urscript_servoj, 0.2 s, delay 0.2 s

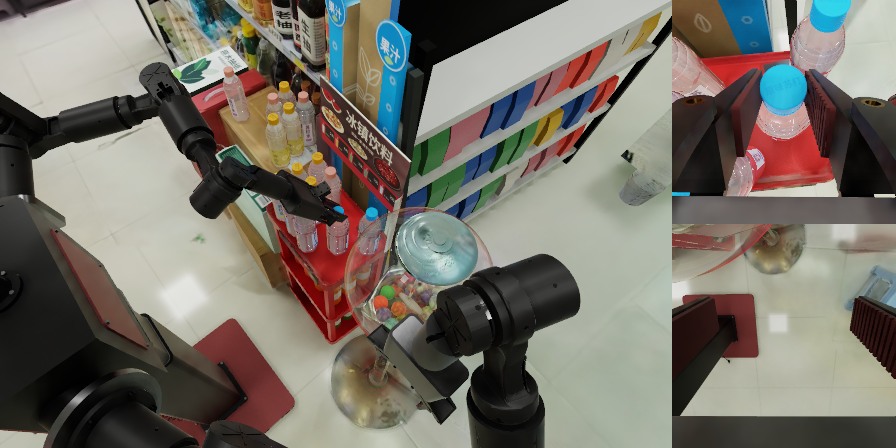R joints -67 14 135 -111 126 142 70, 329 -462 352, 1 2 -100, -2 -100 -2, 86. L joints -15 91 -10 -70 -65 87 -89, 518 -77 214, 56 -10 -83, -18 -98 -1, 30. Camera 182 -476 1038, 32 39 -86, 76 -65 -1
servoj([-1.1649, 0.2431, 2.3498, -1.9455, 2.1907, 2.4745, 1.2248]) # right
rq_move(0) # right
servoj([-0.2628, 1.5908, -0.1776, -1.2290, -1.1258, 1.5134, -1.5482]) # left
rq_move(167) # left

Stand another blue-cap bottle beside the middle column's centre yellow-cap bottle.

servoj([-0.2322, 1.5196, -0.1830, -1.3252, -1.1001, 1.5223, -1.5737]) # left
rq_move(189) # left
